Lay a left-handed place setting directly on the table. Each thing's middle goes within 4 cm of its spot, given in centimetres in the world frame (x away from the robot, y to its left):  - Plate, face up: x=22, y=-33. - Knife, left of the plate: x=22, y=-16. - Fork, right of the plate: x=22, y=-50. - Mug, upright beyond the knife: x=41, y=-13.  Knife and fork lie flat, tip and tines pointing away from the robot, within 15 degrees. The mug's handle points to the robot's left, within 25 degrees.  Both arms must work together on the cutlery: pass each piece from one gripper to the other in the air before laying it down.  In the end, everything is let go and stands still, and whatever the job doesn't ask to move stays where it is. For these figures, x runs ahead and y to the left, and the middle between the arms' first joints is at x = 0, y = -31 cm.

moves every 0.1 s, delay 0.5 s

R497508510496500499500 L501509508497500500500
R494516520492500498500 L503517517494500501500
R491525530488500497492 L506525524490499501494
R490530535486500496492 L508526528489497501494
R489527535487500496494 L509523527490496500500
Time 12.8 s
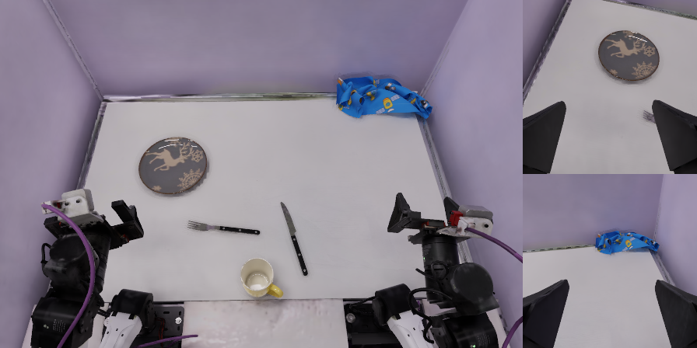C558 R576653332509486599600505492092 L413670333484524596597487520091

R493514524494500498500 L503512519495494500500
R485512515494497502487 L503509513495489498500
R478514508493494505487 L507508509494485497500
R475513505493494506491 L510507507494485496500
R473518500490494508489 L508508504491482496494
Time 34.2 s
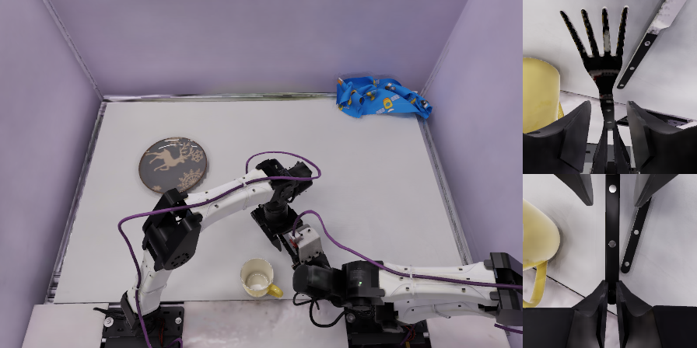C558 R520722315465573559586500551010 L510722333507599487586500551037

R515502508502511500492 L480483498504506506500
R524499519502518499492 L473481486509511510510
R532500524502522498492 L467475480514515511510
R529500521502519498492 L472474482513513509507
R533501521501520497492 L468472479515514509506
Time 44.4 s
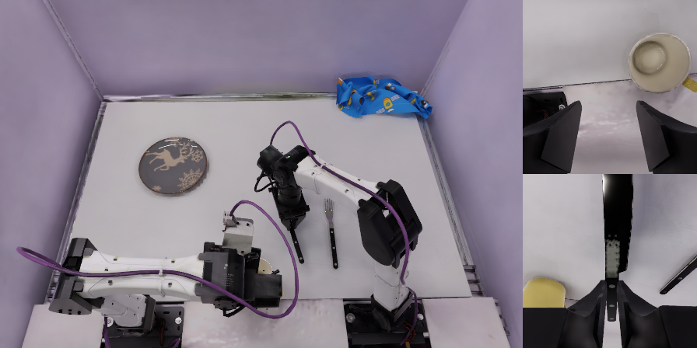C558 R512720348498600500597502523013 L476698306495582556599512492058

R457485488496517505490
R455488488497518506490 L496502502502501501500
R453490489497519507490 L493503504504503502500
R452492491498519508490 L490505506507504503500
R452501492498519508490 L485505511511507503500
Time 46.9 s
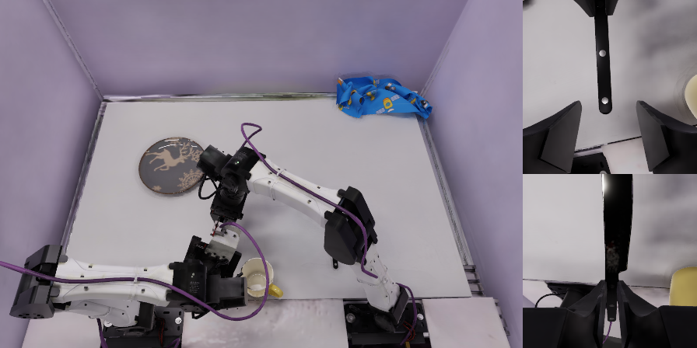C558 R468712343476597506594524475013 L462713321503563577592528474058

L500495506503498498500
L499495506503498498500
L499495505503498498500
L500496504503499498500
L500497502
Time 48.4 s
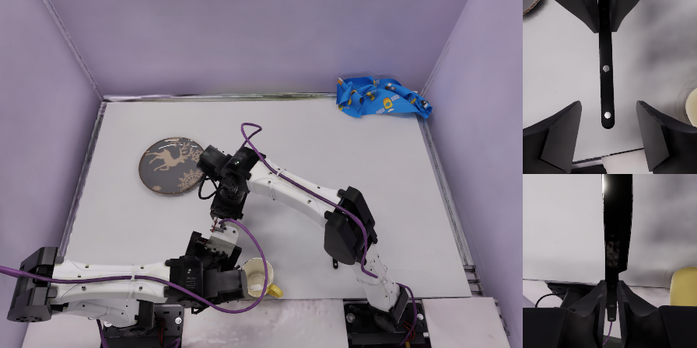C558 R468712343476597506594524475013 L463712324504560580593527475047

L501500500499500500491
L501500499499500500491
R501499499500500500526
R501499499500500500526
R501499500500500500524
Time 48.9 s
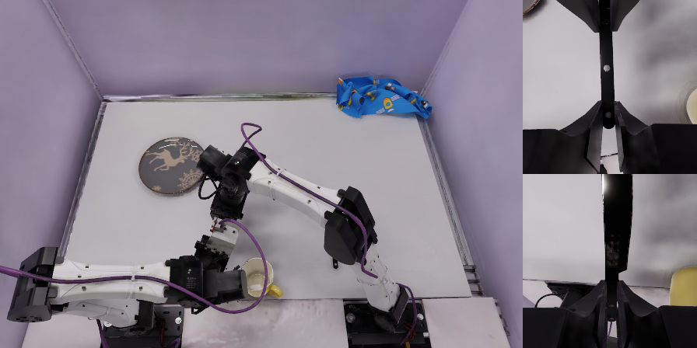C558 R468712343476597506594524475013 L463712324504560580593527475010

hold
hold
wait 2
R503492503 L499503496
R506485507 L497506492
R508478511 L495510488
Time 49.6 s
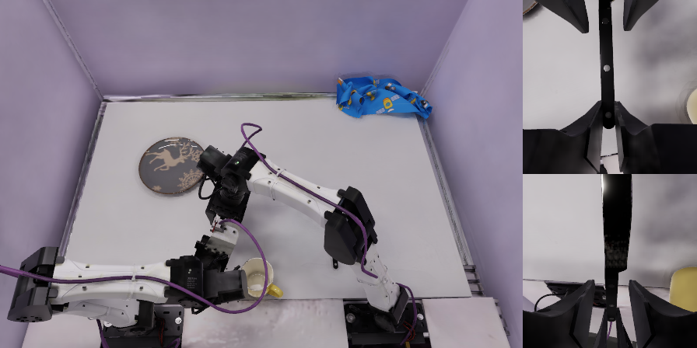C558 R468712343476597505594524475038 L463712324504560580593527475010

R508472515 L492514486
R510480525502500503500 L491516490500498499491
R512491531501501504500 L490516496499495498491
R513500538501501506500 L491516500498492495491
R512499544502501508500 L493517502498490493491
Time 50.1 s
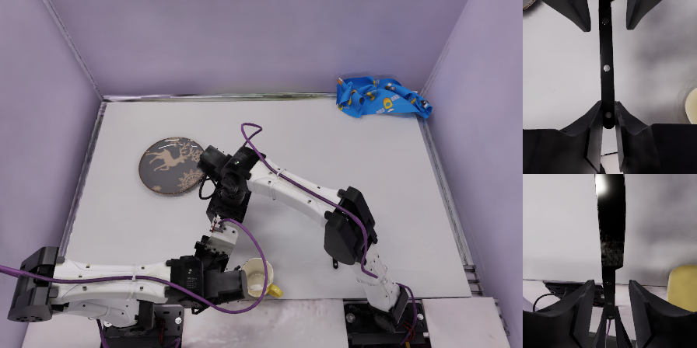C558 R469710343477597505594523475038 L463713323504561579594525476010

R510499547504501510500 L494518502497489491491
R507498548505501512496 L495519503497488489491
R505498548505501513500 L496520503497488487491
R503496545505500513500 L497519503497489487491
R502496541506499512500 L498525503498489487491
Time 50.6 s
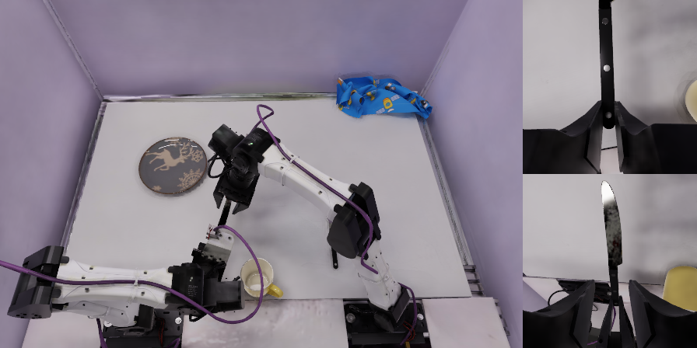C558 R474705355472596507591529471038 L461717320503562578595522479010

R500498537505499510500 L500531503498489487491
R496500526504498507500 L501533502499492490491
R493502517503498505500 L502531501499495493491
R491504512503497504500 L504524500500498494491
R491506510502497503500 L504520500500499495491
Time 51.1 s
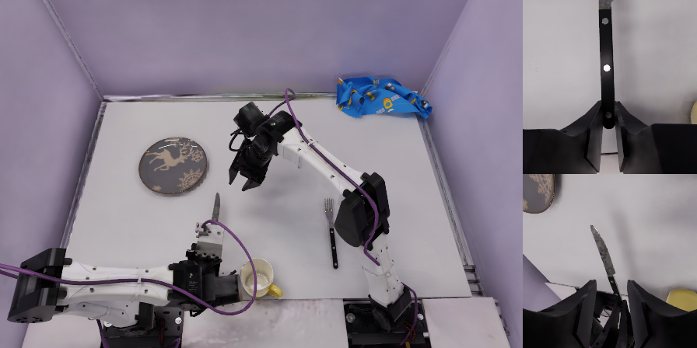C558 R480703371462592513585540467035 L459724322498565576599510493010

R492506510502497502500 L502514500500499496491
R493507509502498502500 L501509500
R494506509 L500506500500499498521
R496504506 L498505500501499499521
R498502504 L497505500500499500519
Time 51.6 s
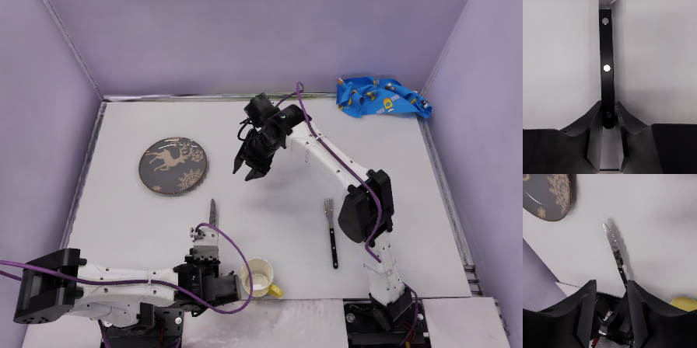C558 R481702375457589515583545468035 L458734322498566575600504499010

R500500502 L496505500
L495504500
L496503500
L498501500
L500488500
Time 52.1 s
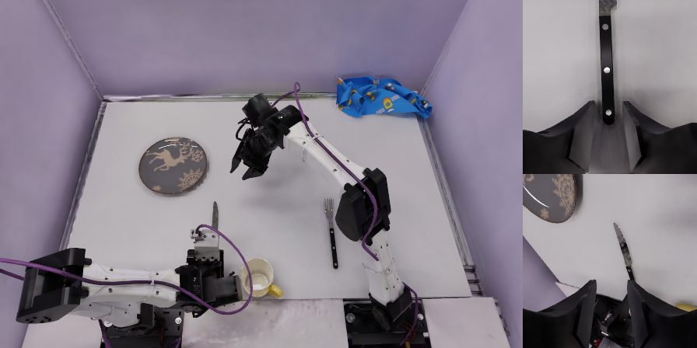C558 R479703377456588515583547470035 L460735322500566575600500500030

L500477500
L503462500
L507450500498499498500
L507450500
L508455497492496502515
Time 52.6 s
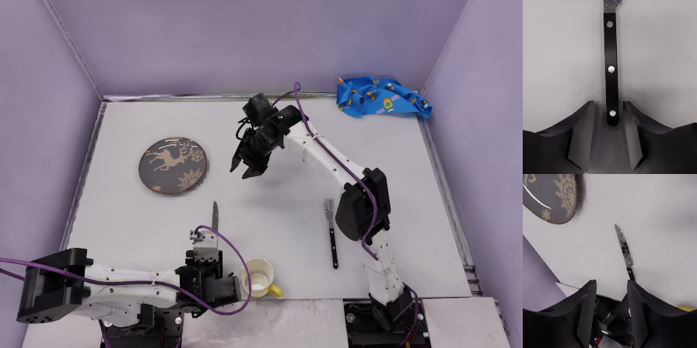C558 R479703378455588515583547470035 L459736322499566575600501501030

L510459495488494503515
L512464493485493503510
L517468491482492502505
L519472489478490501500
L524475488476489500505
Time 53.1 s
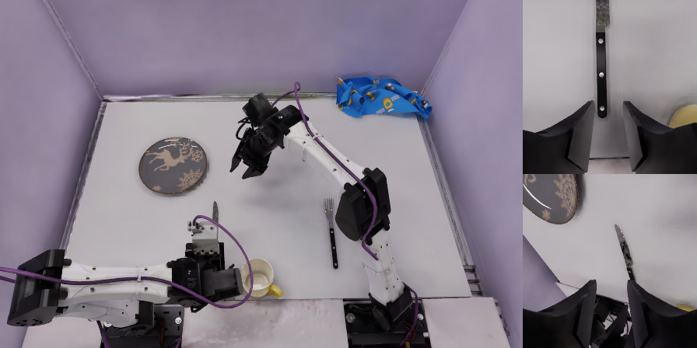C558 R479703378455588515583547470035 L462721323500567575600497502034

L526478487474488498500
L525483484474488497500
L526484482473488496500
L527487482473488495500
L529488482473488494500
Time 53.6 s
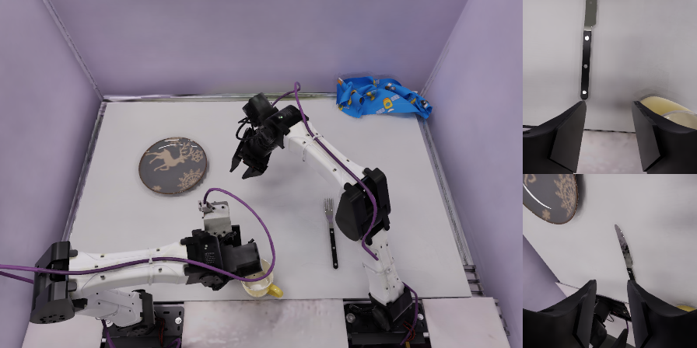C558 R479703378455588515583547470035 L473708324493579561599498515048

L529493482474487493500
L529496481475488493500
L520497482480491494500
L517499484483492494500
L515500486485493494500
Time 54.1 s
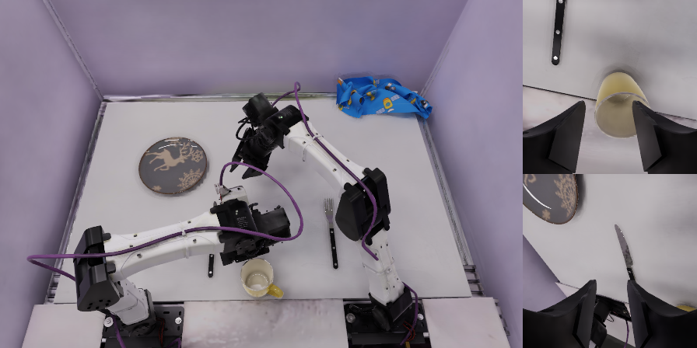C558 R479703378455588515583547470035 L485704322490593535595498532049

L516500488487494494500
L517501491489495494500
L515499492491496494500
L514497494493497494500
L513498495494497494500
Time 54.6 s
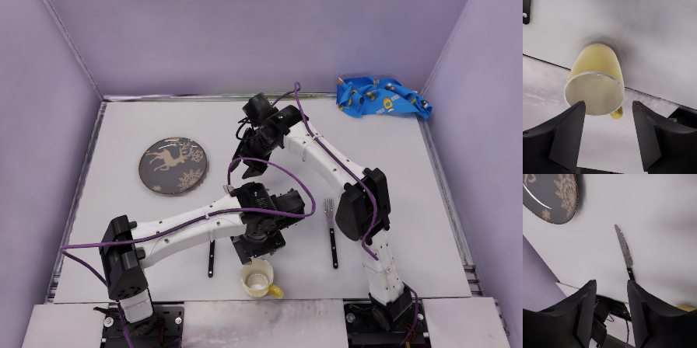C558 R479703378455588515583547470035 L493705319493599514590501544049

L513500495494498495500
L512502495494498495500
L511503495494498496500
L508501495495499497500
L505500495496499498500
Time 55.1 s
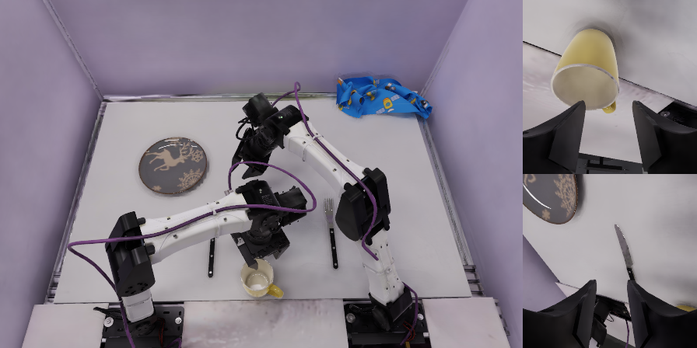C558 R479703377455588515583547470035 L496708317495600505587502548049

L503500495497500499500
L502499495497500499500
L501499495497500499500
L501499495497500499500
L501499495497500500500
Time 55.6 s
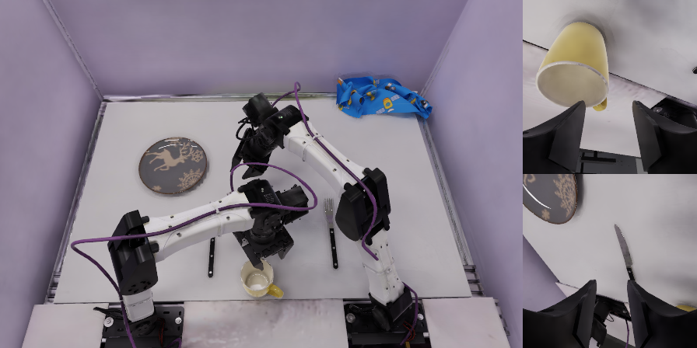C558 R479703377455588515583547470035 L499709317499600502586500550049

L500499496
L500500498
L499499498
hold
L499499499
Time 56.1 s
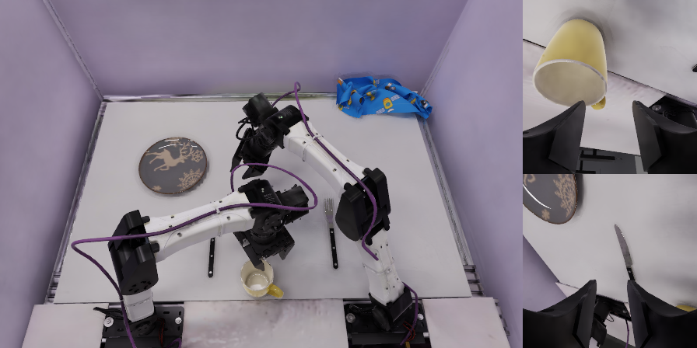C558 R479703377455588515583547470035 L500709317500600500586500551049

L499499500
hold
hold
hold
L501498501
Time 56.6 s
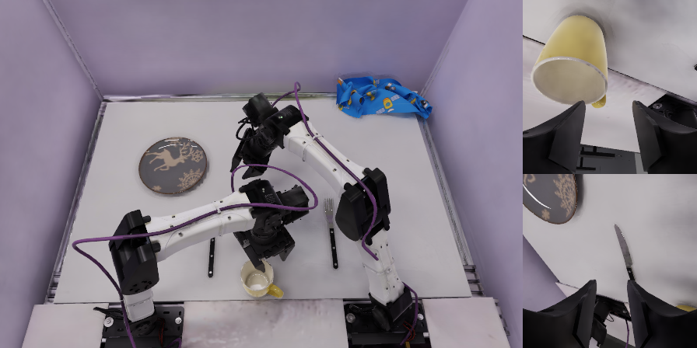C558 R479703377455588515583547470035 L500709316500600499586501551049

L501498501
L501498501
hold
hold
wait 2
L500509500
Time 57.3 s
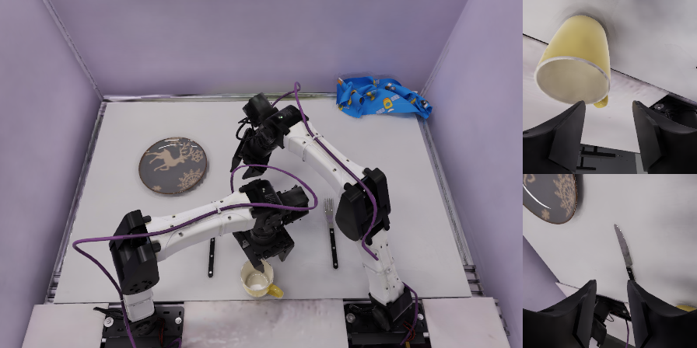C558 R479703377455588515583547470035 L500709316499600499586502551049

L500518500
L500528499
L499536498
L500535499
L503532500
L504522501
L504515500
L503509500501500498460
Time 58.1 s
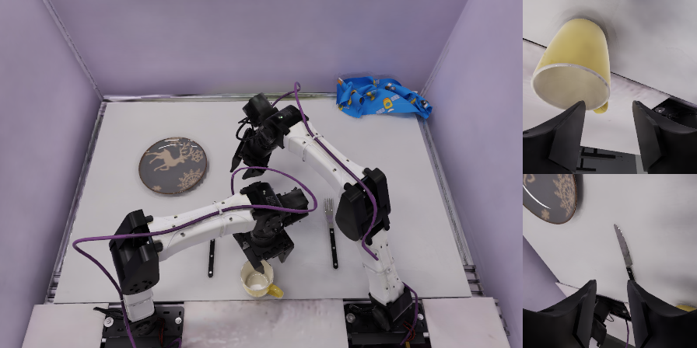C558 R479704377455588515583547470035 L499714316498600498586503551049

L500508499500500499460
L499508498500500500462
L498508498500500500489
L499507498500500500493
L498507498500500500493
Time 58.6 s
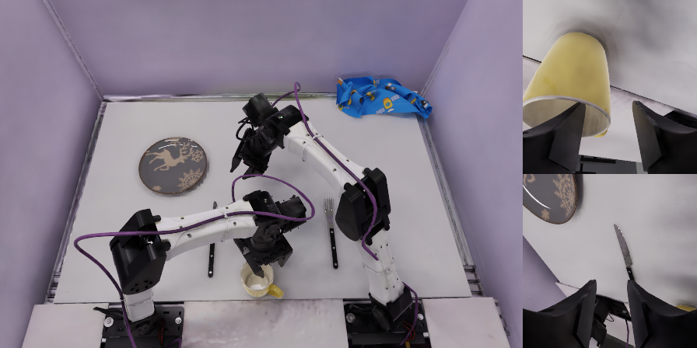C558 R479704377455588515583547470035 L500720316500600499586501551038

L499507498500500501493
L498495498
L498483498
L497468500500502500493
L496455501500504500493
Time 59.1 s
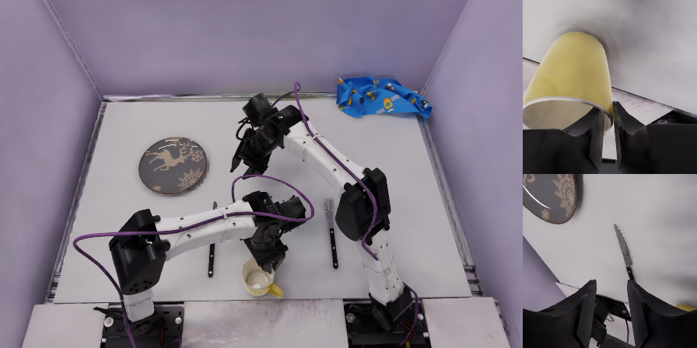C558 R479704377455588515583547470035 L500720316500600499586500551008

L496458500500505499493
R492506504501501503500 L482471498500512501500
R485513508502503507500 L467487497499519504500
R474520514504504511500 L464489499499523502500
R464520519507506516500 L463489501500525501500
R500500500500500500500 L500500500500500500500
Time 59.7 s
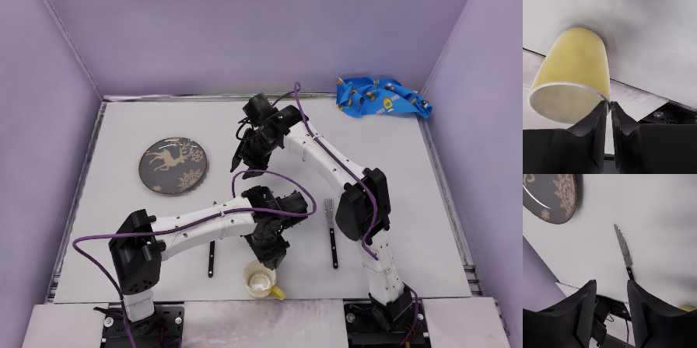C558 R479704377455588515583547470035 L502711317503600500587498550000

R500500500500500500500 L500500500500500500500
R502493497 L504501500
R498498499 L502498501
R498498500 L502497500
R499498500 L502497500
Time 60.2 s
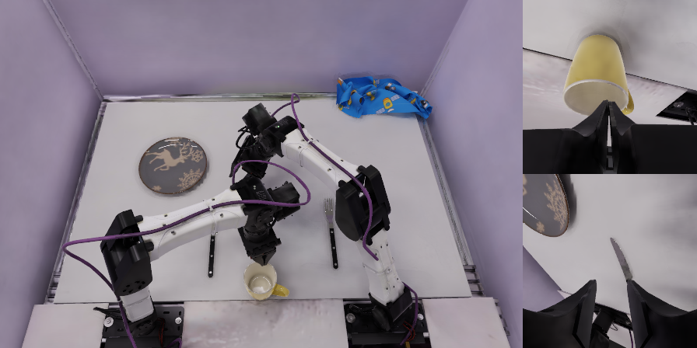C558 R477715379454587517580549465035 L493709318500600499594501534000

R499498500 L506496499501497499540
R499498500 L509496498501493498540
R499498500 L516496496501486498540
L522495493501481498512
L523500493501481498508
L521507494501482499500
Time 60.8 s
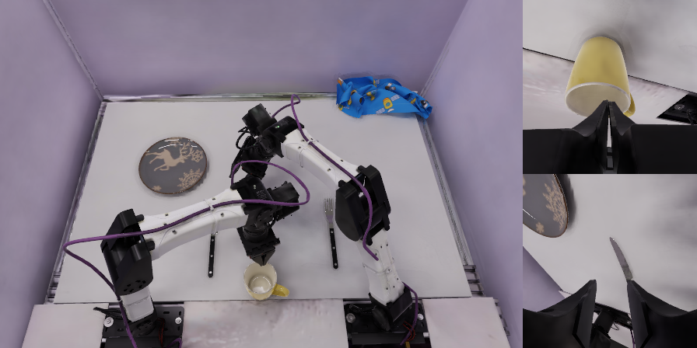C558 R477713379455588515581548465035 L494710318498600498593502538007

R499498501 L513519497501487499500
L508526500501491499500
R499498501 L503525500500495500500
R499498501 L503523500
R499498501 L504519501
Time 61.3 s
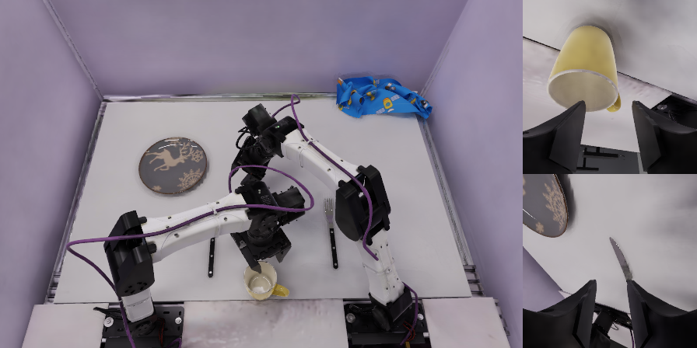C558 R477713379455588515581548465035 L499710315500600499585501553049

L502520500
R499498501 L500516499
L501511499
L500507499
L499506498500500501460
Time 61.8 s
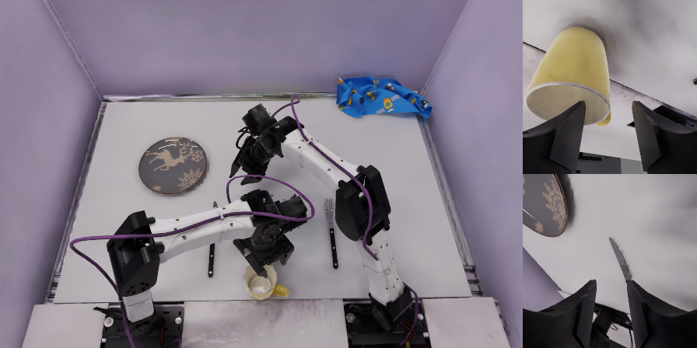C558 R477713378455588515581548466035 L501717315501600500581499559049

L498506498500500502460
L497506497500500502462
L498505498500500502490
L498504498500500502493
L498504498500500502493
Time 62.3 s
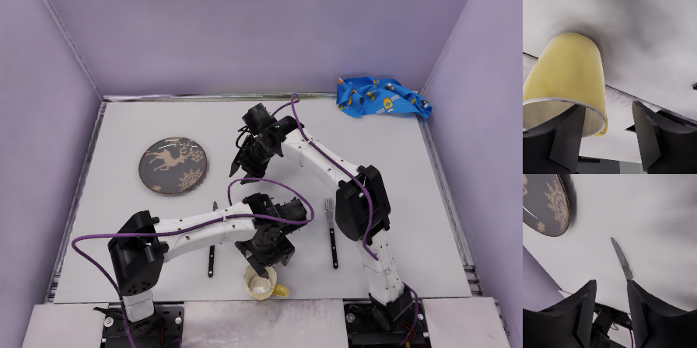C558 R477713379455588516581548466035 L502720316502600500581498559038

L498504498500500502493
L498503498
L498502498
L498498499
L498495498
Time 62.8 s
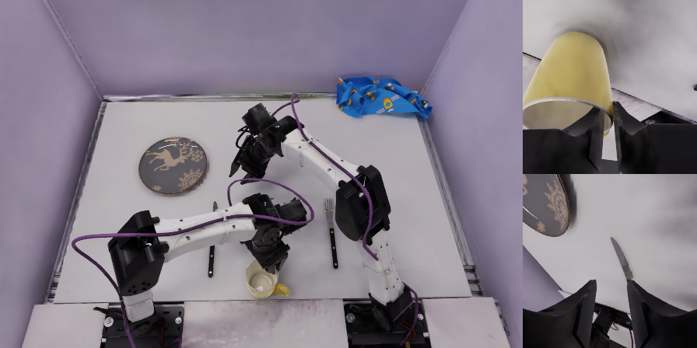C558 R477713379455588516581548466035 L502720316502600500580499559008

L499492499
L499489499
L500489500
L501490500
L501490501
L501490501
L501490501
L501490501
L502490500
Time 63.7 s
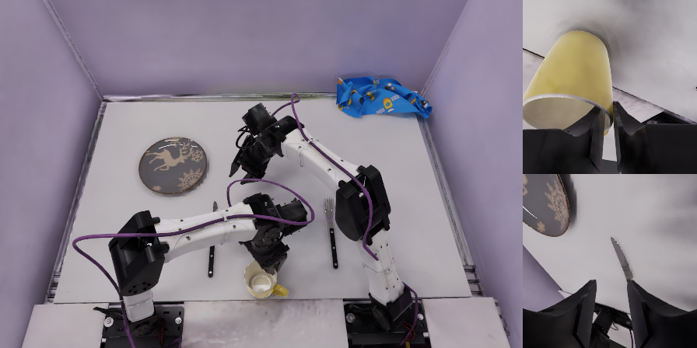C558 R477713379455588516581548466035 L501720315500600499580501560007

L501492499
L500495499
L499498498
L500498499
L501498499
L501498500
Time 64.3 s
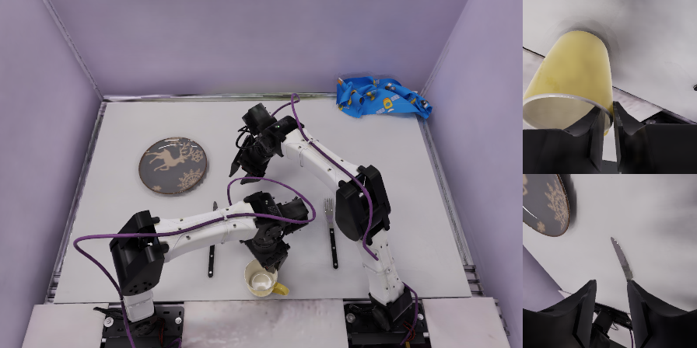C558 R477713379455588516581548466035 L501718316500600500580500559007

L501498500
L501498500
L501498500
L501498500
L501498500
L501498500
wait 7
L501490500
L501481500
L498472500500502499494
L493468500499504500494
L480477499499512502494
L471487499498519504494
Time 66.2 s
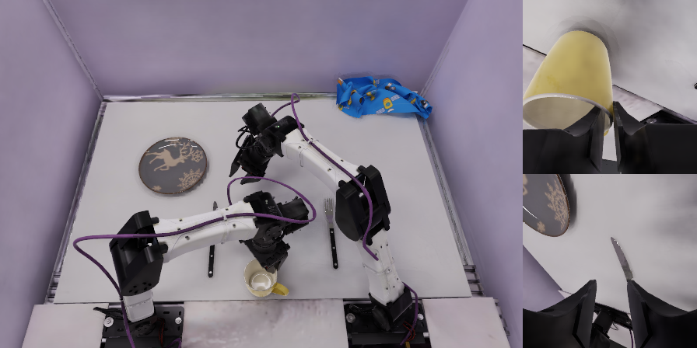C558 R477713379455588516581548466035 L501717315499600500580500559007

R493504503502501503500 L464497500498525504494
R486508507503502506500 L461502502498527505494
R474515513506503511500 L460506502498529505494
R465522516507505515500 L461507500498529505494
R467519513506504514500 L469508499498523505494
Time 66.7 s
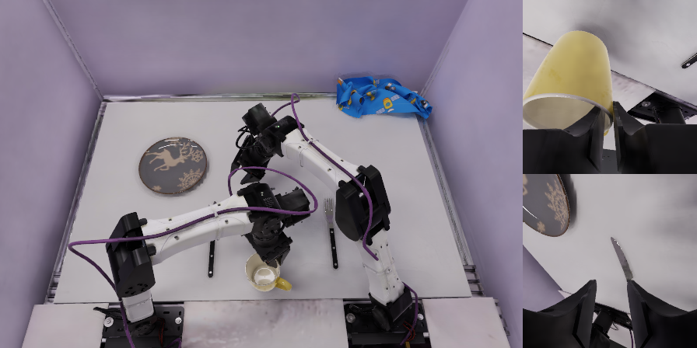C558 R477713379455588516581548466035 L501707316504600502585496553007

R462519515507504517500 L470508500498522505494
R459520519509505518500 L471508500498523504494
R464524517507504516500 L473509501497520505494
R462529517507505516500 L469509501497522505494
R460528518508505517500 L468508502498524504494
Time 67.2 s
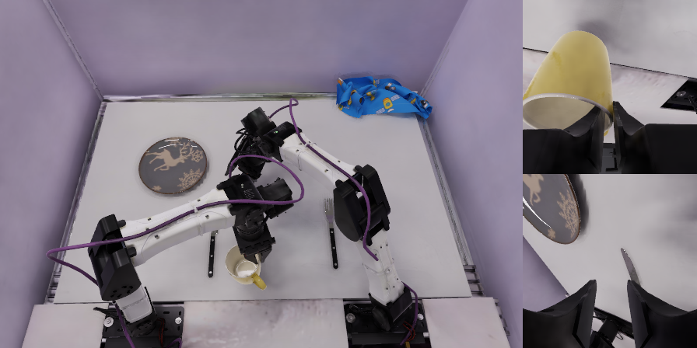C558 R471717382448582522575557466035 L490704317504600502597496525007

R464524517508505517500 L463508501498528504494
R469520515507504515500 L461507502498529504494
R480514510505503510500 L462506502498530504494
R488508508504503507500 L462507502498531505494
R493506504502502504500 L461508501497531506494
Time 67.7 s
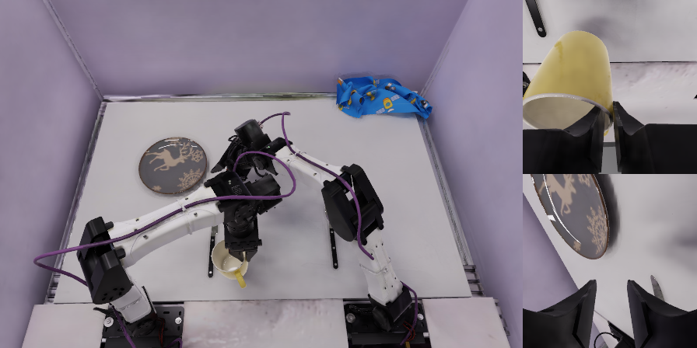C558 R460722388436569533562572469035 L483704318504600501600496501007

R496509501501501502500 L461508501497532506494
R497512499 L461508501497531505494
R498512499 L461508501497532505494
R498513498 L461508501497531505494
R500513498 L461507502497532505494
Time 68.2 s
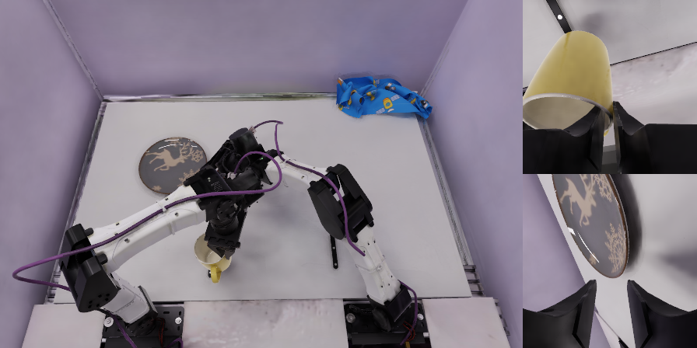C558 R452724392429559538552581472035 L472702320505600502595496469007

R500509498 L463508502497531506494
R501503500 L465508501497529506494
R500498501 L472508500497524506494
R500497501 L475509500496520505494
R500497501 L478509501496517505494
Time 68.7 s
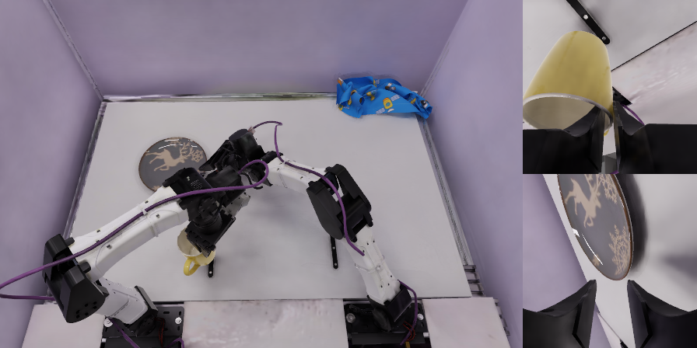C558 R452727392429558539551581472035 L460701321505600502579497439007

R500497501 L479510501496515505494
R500498501 L481509500497513505494
R501498501 L484509499497511505494
R500497501 L484509499497510505494
R500497501 L484509500496510505494
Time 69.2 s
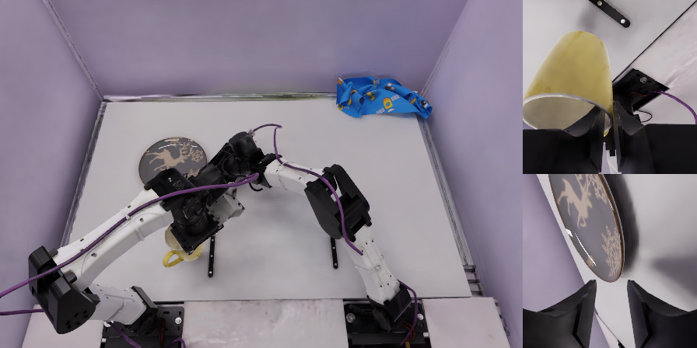C558 R452728391429559538552581472035 L451701322504600501560498420007

R500498500 L484510500496509505494
R500498500 L487510500496506505494
R500497500 L490510499496504505494
R500498500 L492510498496502505494
R500498500 L493510498496501505494
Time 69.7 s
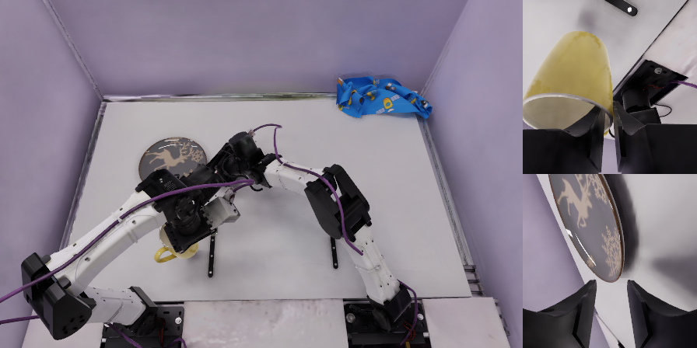C558 R452728391429559538552581472035 L448700322504600502549499413007

R500497500 L493510499496501505494
R500498500 L493510499496501505494
R500498500 L494509499497500504494
R500498500 L496507500498500503494
L499504500
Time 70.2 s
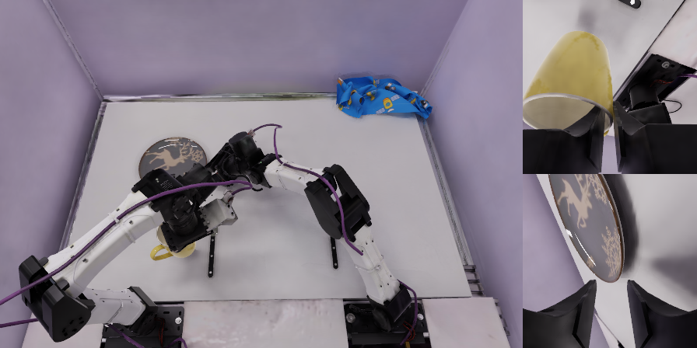C558 R452728391429559538552581472035 L446700323504600501544499410007

R500498500 L500502502
R500498500
R500498500
R500498500
R500498500
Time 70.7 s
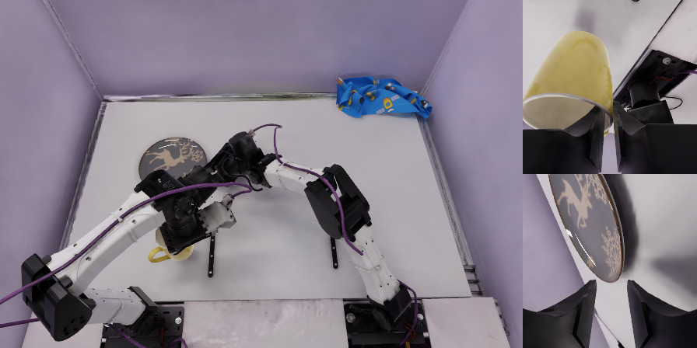C558 R452728391429559538552581472035 L444702322501600498544498410007

R500498500
R500497500
R500498501
R500497501
R500498501
R500497501
R500497501
R500497501
